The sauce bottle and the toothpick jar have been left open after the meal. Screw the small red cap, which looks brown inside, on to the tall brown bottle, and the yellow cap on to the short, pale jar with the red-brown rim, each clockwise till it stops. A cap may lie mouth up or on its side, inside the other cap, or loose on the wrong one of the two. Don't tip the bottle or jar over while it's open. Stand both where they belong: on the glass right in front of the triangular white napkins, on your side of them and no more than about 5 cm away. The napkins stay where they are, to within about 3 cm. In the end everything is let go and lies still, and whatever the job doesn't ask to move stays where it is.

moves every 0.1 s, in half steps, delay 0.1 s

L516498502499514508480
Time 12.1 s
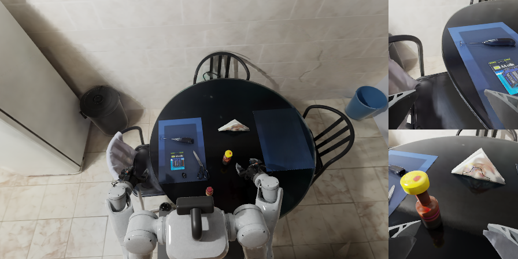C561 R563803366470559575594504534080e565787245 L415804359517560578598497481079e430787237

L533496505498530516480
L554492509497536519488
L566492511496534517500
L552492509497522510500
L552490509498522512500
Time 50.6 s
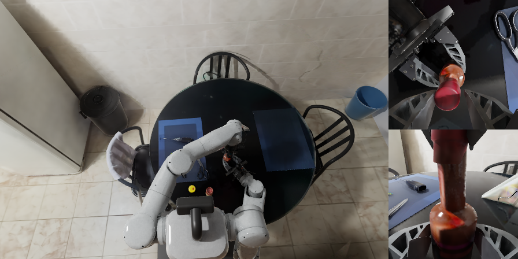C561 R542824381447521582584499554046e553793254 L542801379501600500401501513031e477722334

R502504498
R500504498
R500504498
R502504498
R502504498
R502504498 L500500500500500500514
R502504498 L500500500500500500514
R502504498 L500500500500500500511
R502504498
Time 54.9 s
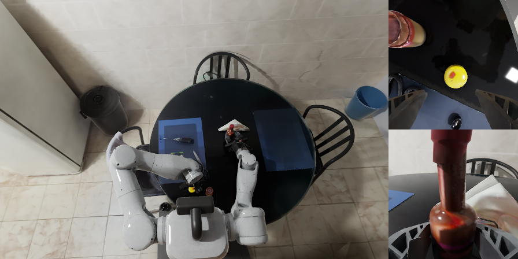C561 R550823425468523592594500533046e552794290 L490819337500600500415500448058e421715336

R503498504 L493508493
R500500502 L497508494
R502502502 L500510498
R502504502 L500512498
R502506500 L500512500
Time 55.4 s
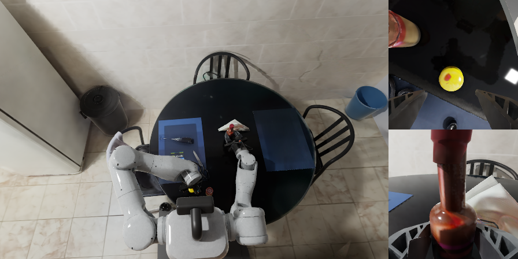C561 R550824426469522593595500531046e551794291 L489821336500600500416500446058e420716336

R504506499 L500512498
R504508497 L500512498
R504508497 L500508498
R504508497 L500504498
R504508497
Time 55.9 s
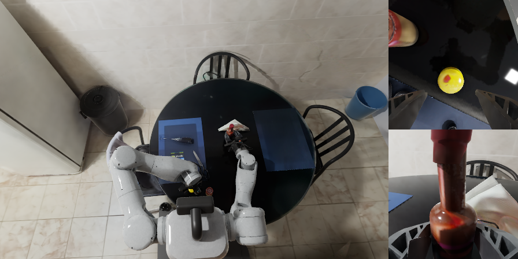C561 R550824426469522593595500532046e551794291 L489823336500600500416500446058e420718336

R504508497
R504508497
R504508497
R504508497
R504508497
R504508497498500500517 L502522500
R504508497498500500517 L504544499
R504504499500500500512 L500550498
R503490504 L498546500
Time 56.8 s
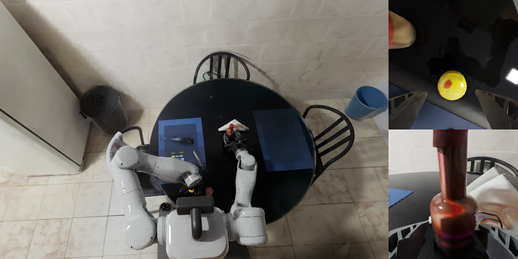C561 R550826425469523592595500532061e551794290 L489829336500600501416501446058e422721337

R507488489 L498536500
R511486474 L498530498
R515490449500492500500 L500516500498498500470
R515488435500482500500 L500506500498498500470
R519490449500486498500 L500500500500500500481
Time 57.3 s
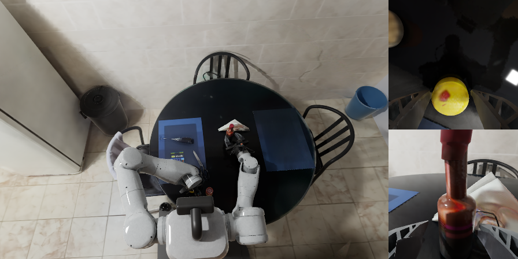C561 R551823419465522591593501536061e553795285 L489836336500600500416500446044e423726337

R507496449500488498500 L500498500500500500489
R491498435502484500500 L500498500500500500489
R490502425500482500500 L500498500500500500489
R496502454500490500500
R494502456500490498500
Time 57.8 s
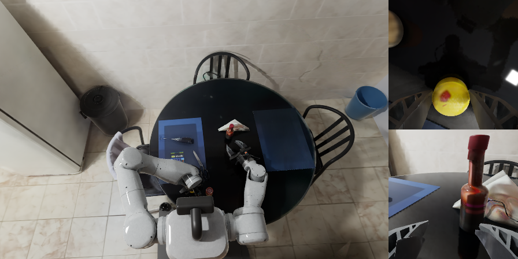C561 R551822404453522585588500548061e558795274 L489836336500600500416500446040e423726337

R484500442502486500500
R484504428500484500500
R489504453500490500500
R492502455500490498500 L500490500
R484500440500486500500 L500480500
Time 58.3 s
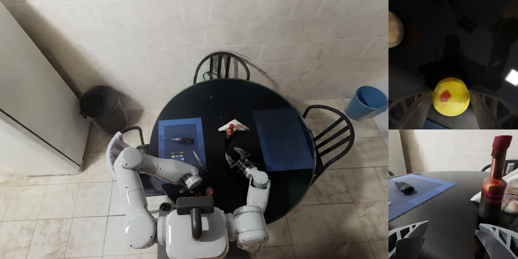C561 R547823391444522580582500558061e559794265 L489836335500600500416500446040e423725337

R484502428500484500500 L500476502
R489504453500490500500 L501484504
R492502455500490500500 L504472501500490500490
R484500440502484500500 L508454499500478500490e485498494
R484504428500484498500 L514444502502476500490e483496494
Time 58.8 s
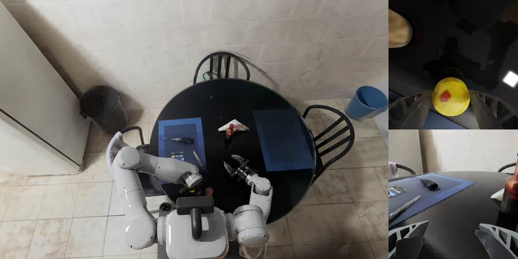C561 R543823377434522572574501567061e561792257 L489829335499600500419499441040e422723337

R491502453500490500500 L512466500500486498490
R491500453500490500500 L524470497500486498490
R487500439500486500500 L532460498500478500490
R486504427500482500500 L544452496500476498490
R492504455500490500500 L528470500502486498490
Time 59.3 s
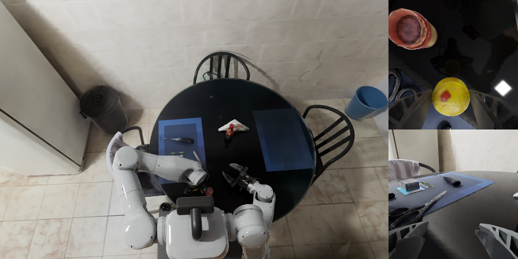C561 R540823362426521564565501576061e563789249 L494818335499600499431499427040e422722337

R492502455500490498500 L530474498502486500490
R486498439502486500500 L537468493500480500490
R486502425500484500500 L550460493500476498490
R493502452500490500500 L532476498500486500490e529482506
R492502455500490500500e527476474 L528486500504486499490
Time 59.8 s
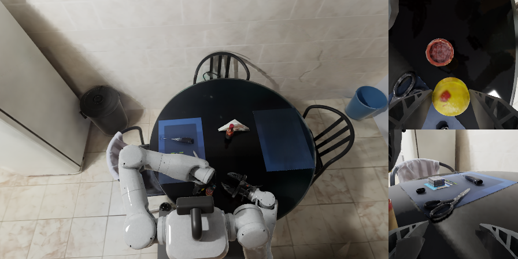C561 R537824347419521555556501583061e564785241 L503810333500600499445499417040e429720339

R486500439500484500500e534470469 L531488494502478500490
R481506424498482498500 L532486498505476503490e572408494
R487502451500488500500 L519490505505486503490e549440491
R482502460500490500500e524478483 L503504510504488501490
R478502461500488500500e530476484 L499516506502484502490
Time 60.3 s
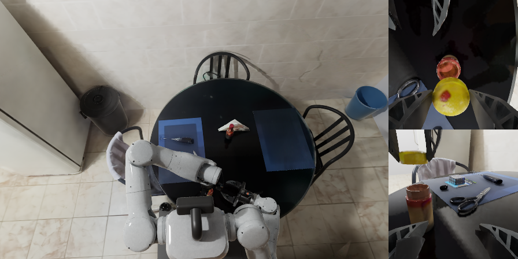C561 R534824335414521546547500588061e569780235 L510807331500600499458499409040e441705338

R476504457498488500500 L498518500500484500490e512494500
R481502466500490500500 L498514502502488500490
R484502474500492502500e521484493 L497510505502490502490
R487502480500494502500e528482496 L498510498500492502490e516486496
R492504485 L500506502e521472493
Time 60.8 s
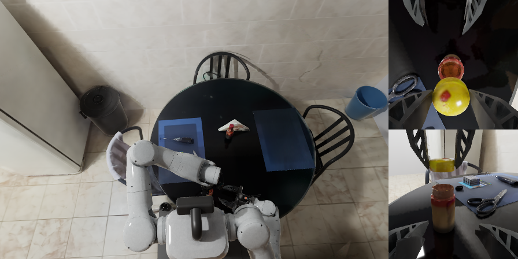C561 R530825327410521539540500592061e574776233 L510811331500600499470499405040e442705338

R489502493500494500500 L497502506
R488500502500492500500 L497502506
R488502502500490500500 Le523466489
R488502502500492500500e527498518 Le530456484
R488502502500492500500e529496518 L495500509
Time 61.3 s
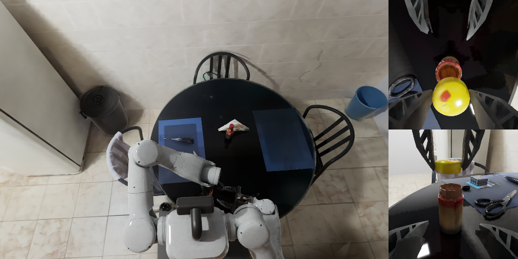C561 R528825326408521534535501594061e577775234 L510811330500600499471499404040e446700337

R488502500502490500500
R490502501502492500500 Le530462482
R494500501 Le529460480
L495498507
hold
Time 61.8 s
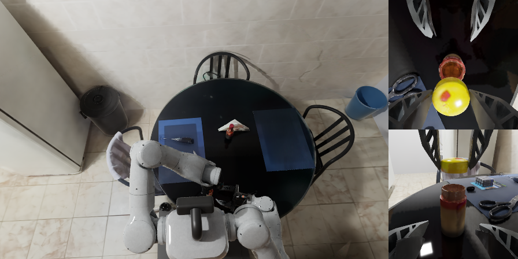C561 R526826326407522529530500595061e581775237 L510811331499600501470500405040e450694334

hold
hold
hold
hold
hold
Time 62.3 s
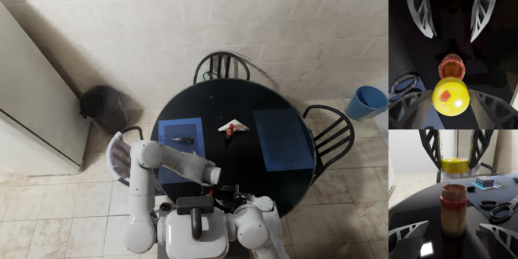C561 R526826326407522529529500596061e581775237 L510811331499600500471500404040e451693334

hold
hold
R481502507
R460504514500500502500
R452502515
R460502514
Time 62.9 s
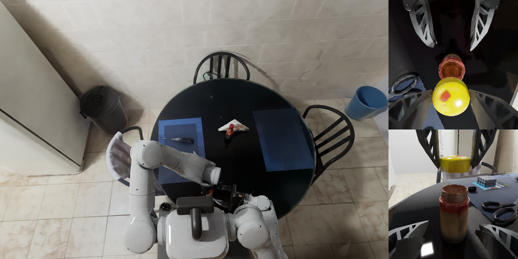C561 R521827327407522528529500596061e579777238 L510811331499600500471500404040e451693334

R473502510
R477500509
R479502509
R481500509
R485500506
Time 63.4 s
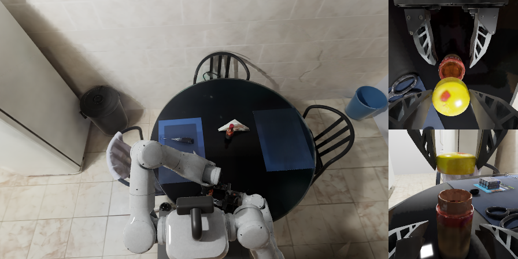C561 R515828329406521528529500596061e577779240 L510811331499600500471500404040e451693334

R491500505
R492500503
R493500505
R491500505
R489500506
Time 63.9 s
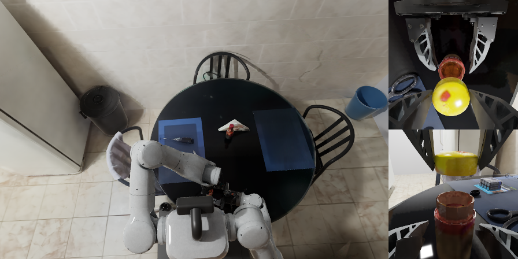C561 R512828330406521528529500596061e576780240 L510811331499600500471500404040e451693334

R492500503
R496498503500502502467
R500498502500502500467
R500500502500500500479
R500500502500500500489
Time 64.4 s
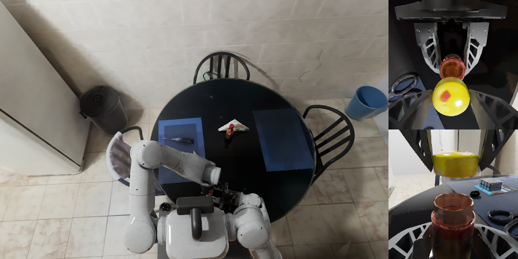C561 R511828330406521529529500596041e575781240 L510811331499600500471500404040e451693334

R500500502500500500489
R500500500500500500489
hold
hold
hold
R500502500
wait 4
L504502499
L508506499
L510506499e529482488
L508506499e532476483
L503504506
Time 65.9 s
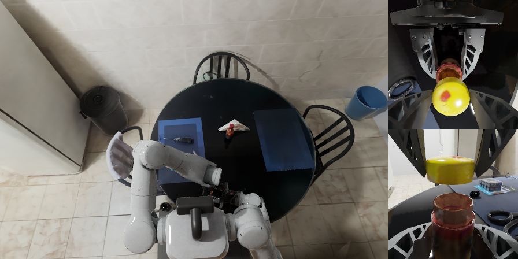C561 R511828331406520528529500596041e575781241 L511812330500600499471499404040e454692333

L506504503
L510504501
L508504501e517494494
L508504501e517492494
L506504503
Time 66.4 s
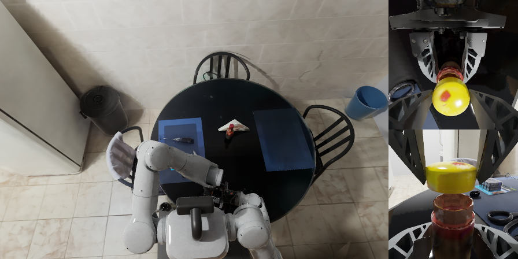C561 R511828331406520528529500596041e575781241 L513813330500600500471500404040e458691332

L510506501
L508506499
L506508499
L502508502
L500510502
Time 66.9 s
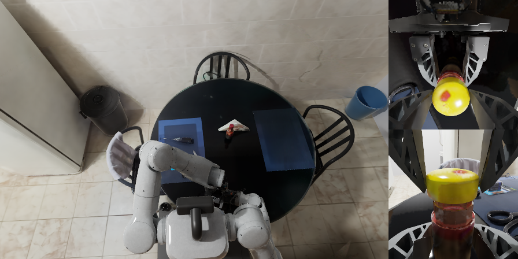C561 R511828331406520528529500596041e575781241 L514815329499600500470500404040e460691331

L500508502
L502508502
L502510502
L502512502
L500508500
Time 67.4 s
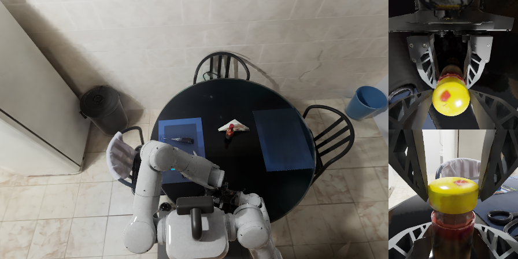C561 R511828331406520528529500596041e575781241 L514817330499600500471500404040e461693332

L500506500
L500508500
L500510500
L500510500
L500508500
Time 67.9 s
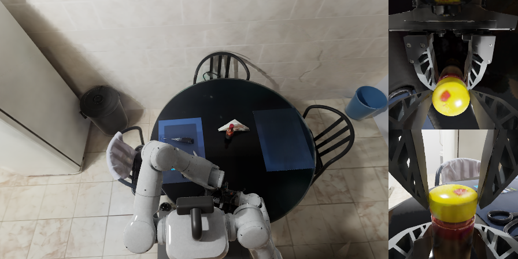C561 R511828331406520528529500596041e575781241 L514818330499600500471500404040e462694332

L500508500
L500500500
hold
L500498500
hold
L500500500500524500490
L500504500500546500490
L500506500500554500490
L500506500500554500490e499506504
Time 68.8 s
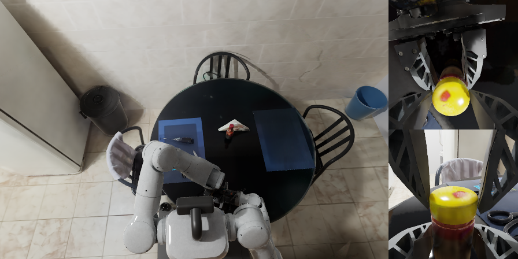C561 R511828331406520528529500596041e575781241 L514819330500600500451500413040e463693332

L500504500500556500490e491510507
L500500500500556500490
L500498500500560500490
L500498500500562500490e498498500
L500500502500562500490e489508508
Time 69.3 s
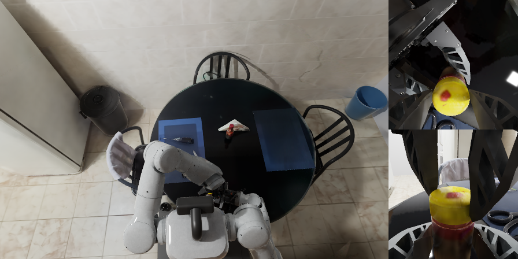C561 R511828331406520529529500596041e575781241 L514819329499600500412499452040e465691330

L502504500498560498490
L502506500500560498490
L502508502500560500490e495512507
L502508502500562500490e486520514
L504508499498560498490
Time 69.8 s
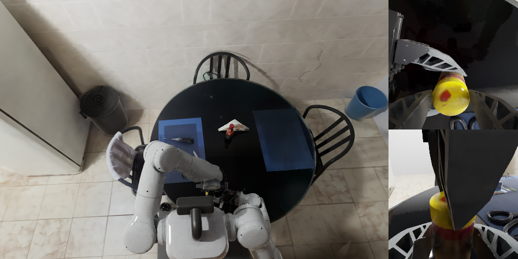C561 R511828331406520529529500596041e575781241 L514820329499600500400499508040e464693331

L504506501500560498490
L502504502500560500490e487516510
L504512501500598498490e486524514
L506508499498580498490
L506516503500618498490e480534519
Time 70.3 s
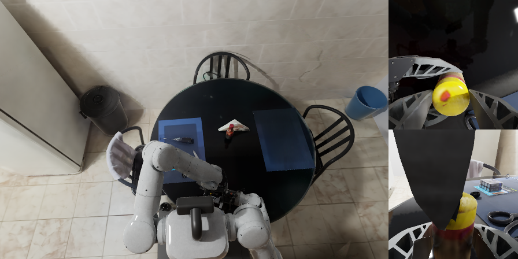C561 R511828331406520528529500596041e575781241 L514820329499600500410499544040e463694332

L504512501498598498490e471540524
L506508497498570498490
L508516501498616498490e462554532
L504514499496604501490e456560534
L506512497496582499490e469544523
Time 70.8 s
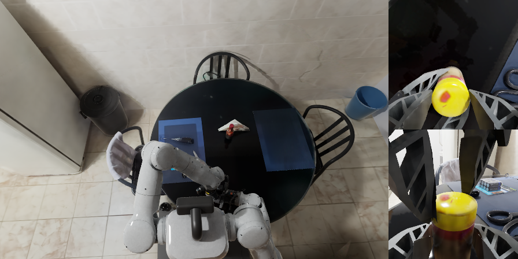C561 R511828331406520528529500596041e575781241 L513821330498600501452498588041e461696334

L508518501497622496490e467552527
L506518499496616499490e479542521
L510524501498634498490e496532513
L500500500500500500490
R497500496 L500500500500500500490
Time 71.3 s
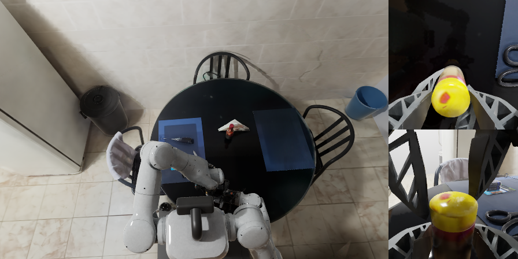C561 R511828331406520529529500596041e575781241 L514821330500600501483499598041e459698335

L505500503500522498490
L503500504500506498490
L503500504
L505498503
L505498503
L503502504500498500490
L503506504500510500490
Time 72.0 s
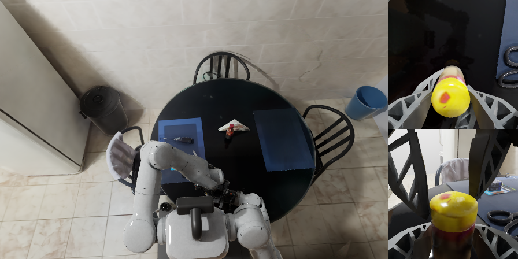C561 R511828331406520529529500596041e575781241 L514821330500600501487499599041e459698335

L502506502500522500490
L500500500500500500490
R497500496 L500500500500500500490
L500500500500506500490
hold
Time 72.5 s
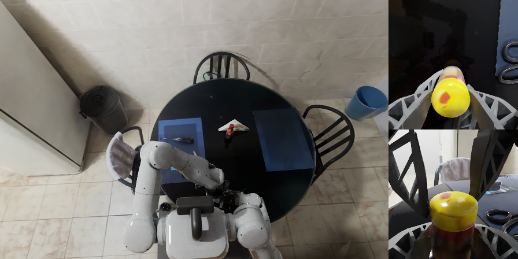C561 R511828331407521529530500596041e575781241 L514821330500600501494499600041e459698335

hold
hold
L500500502500500500514
L500500502500500500513
L500500500500500500510
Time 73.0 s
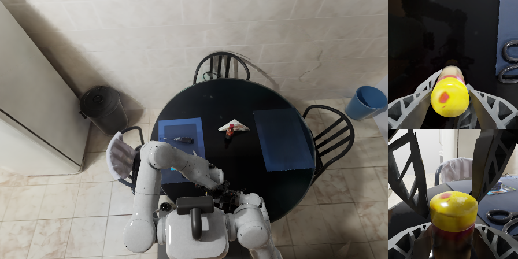C561 R511828331406521528529500596041e575781241 L514821330500600501495499600047e459698335

hold
hold
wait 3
L500486500
L500470500
L497448505
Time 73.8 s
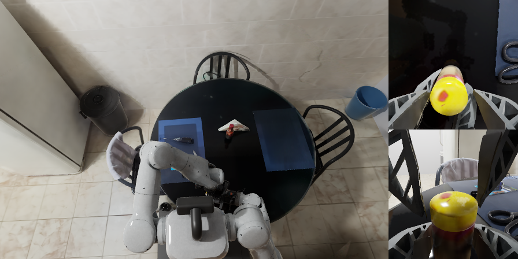C561 R511828330406520528529500596041e575781241 L514819330499600501495499600052e458697334

L491434505
R500486502 L465456513e470446476
R500472502 L442486518e467458480
R500472502 L446502518
R509466521502508502490 L448500517
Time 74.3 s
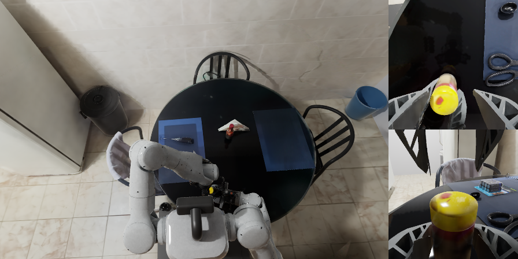C561 R511826330406521528529501596041e575780240 L506811332500600501495499600052e451687331

R518456540502514502490 L440500518
R515462534502510502490 L450500517e474480487
R522480539502510502490 L467498509e492478485
R534492556502512500490 L471494512
R539494563502512500490 L473496510
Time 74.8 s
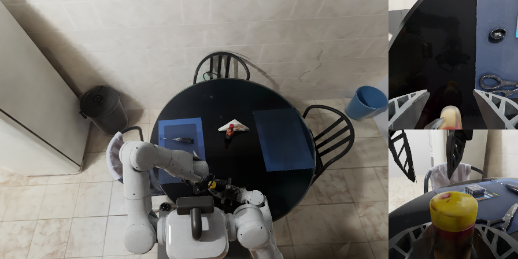C561 R516820338409521537538501593041e576780240 L495810336500600501495499600052e445684329

R541496561502512502490 L485498506
R543498563502512502490 L494498501
R543498561502512500490
R545494560502512500490 Le513490492
R547496560502514500490 Le513490492
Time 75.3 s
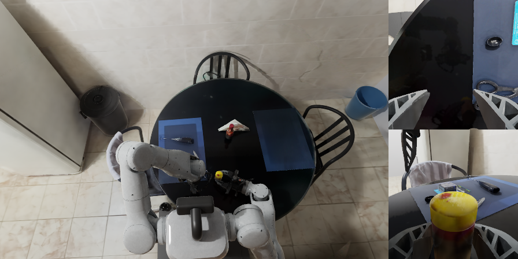C561 R526821353414521546547501588041e577784248 L493810336500600501494499600052e443683328

R546496558502512500490
R544494556502512502490
R547494560502512502490
R544494558502512502490
R545492560502512500490
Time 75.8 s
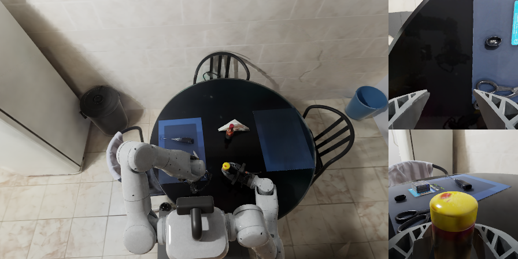C561 R538822367419521555557501582041e578786256 L492810337500600501495499600052e444682327

R545492562502514500490
R543490561504512501490
R541492559502512502490
R541490563502512500490
R541488561502512500490
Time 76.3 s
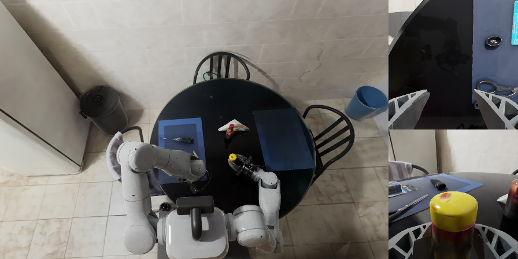C561 R549822381426521564566501576041e579788265 L492810337500600501495499600052e444682327

R539488563502512502490
R538490567502512502490 Le510494497
R533490566502512500490 Le510494497
R529490565502512500490
R527490567502512502490
